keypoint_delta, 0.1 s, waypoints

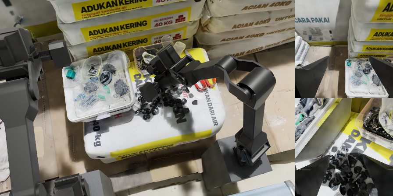R 11 975 429, -56 81 14, 63 32 71, 70. L -292 648 383, -20 62 76, 97 0 25, 86. Camera 1025, 0 93 36, 100 0 0

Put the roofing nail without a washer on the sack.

R494503502517510513489495484 L500500500
